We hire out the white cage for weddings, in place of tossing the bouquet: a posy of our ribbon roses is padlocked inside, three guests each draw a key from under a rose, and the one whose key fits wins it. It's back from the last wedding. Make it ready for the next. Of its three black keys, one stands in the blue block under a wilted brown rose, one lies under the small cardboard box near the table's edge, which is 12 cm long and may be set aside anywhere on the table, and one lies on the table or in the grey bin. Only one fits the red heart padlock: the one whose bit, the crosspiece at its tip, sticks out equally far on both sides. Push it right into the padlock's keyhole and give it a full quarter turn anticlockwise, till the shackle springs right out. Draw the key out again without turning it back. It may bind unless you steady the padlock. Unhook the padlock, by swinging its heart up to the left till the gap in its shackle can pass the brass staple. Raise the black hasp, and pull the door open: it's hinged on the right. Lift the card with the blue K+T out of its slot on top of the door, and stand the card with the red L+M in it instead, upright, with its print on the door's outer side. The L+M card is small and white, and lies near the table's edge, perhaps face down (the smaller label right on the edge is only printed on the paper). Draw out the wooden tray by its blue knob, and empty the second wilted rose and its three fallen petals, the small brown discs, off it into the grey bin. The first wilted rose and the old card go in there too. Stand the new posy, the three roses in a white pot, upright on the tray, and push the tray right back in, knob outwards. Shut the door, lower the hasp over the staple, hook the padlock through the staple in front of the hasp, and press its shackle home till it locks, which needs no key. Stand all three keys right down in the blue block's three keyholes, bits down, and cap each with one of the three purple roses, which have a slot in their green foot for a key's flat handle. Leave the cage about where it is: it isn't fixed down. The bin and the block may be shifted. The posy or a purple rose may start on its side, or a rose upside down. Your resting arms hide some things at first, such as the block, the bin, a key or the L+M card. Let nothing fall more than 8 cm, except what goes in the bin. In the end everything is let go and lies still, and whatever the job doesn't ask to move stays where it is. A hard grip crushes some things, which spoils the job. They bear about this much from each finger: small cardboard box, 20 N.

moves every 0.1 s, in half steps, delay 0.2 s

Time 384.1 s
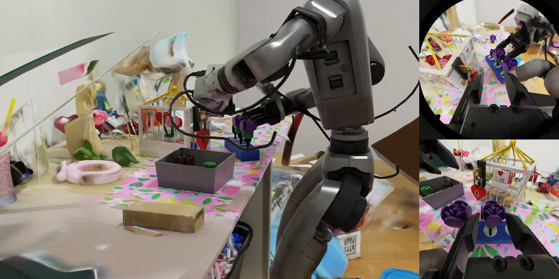C513 R522570584408529475474499596044e605536592 L510558560523542588597500475036e526519487

R549486561500506502500
R544498595500510502500
R543512626502516500500
R545520637501520496500
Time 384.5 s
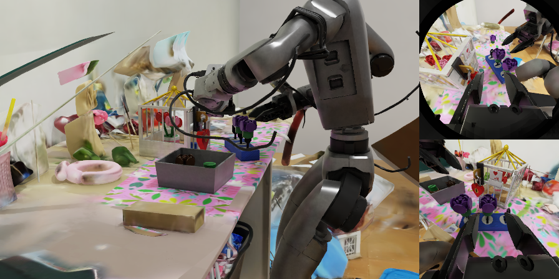C513 R530567590407529476474499597044e610531593 L510558560523542588597500475036e526519487

R545524644501524496500
R541524647501528496500
R536528643503530495507
R535530636503532495507
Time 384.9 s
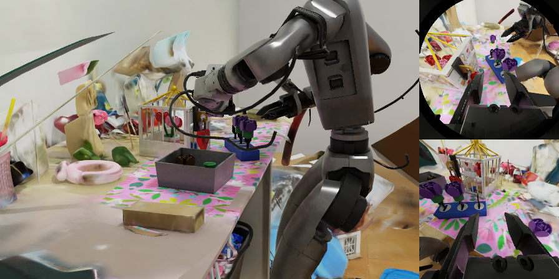C513 R536571611406530485484500599044e610529599 L510558560523542588597500475036e526519487

R524532616503532493509
R518532596502532491506
R508526564503526493505
R503522540501520494500
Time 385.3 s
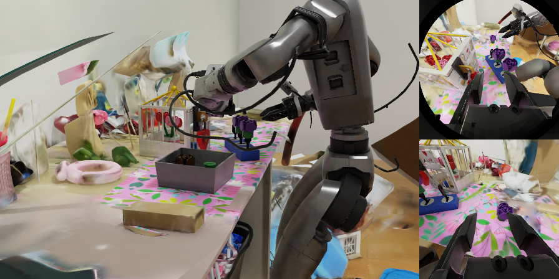C513 R539576630405531500500501600053e604532603 L510558560523542588597500475036e526519487

R505512521501512496500
R505506513501506496500
R507504511
R506504509
